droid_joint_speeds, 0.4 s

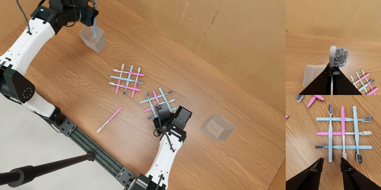R joints 7 94 55 -36 -21 -49, 316 -153 81, 20 39 -90, 86 -51 -3, 31. L joints 17 98 91 -34 14 6, 479 348 282, 77 -3 -64, 3 -100 8, 4. Camera 170 -147 946, 21 15 -97, 62 -79 1

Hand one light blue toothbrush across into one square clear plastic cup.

[0.02, 0.10, -0.06, 0.15, 0.06, -0.04, 0.67, 0.15, 0.02, -0.42, 0.63, -0.02, 0.10, 1.00]
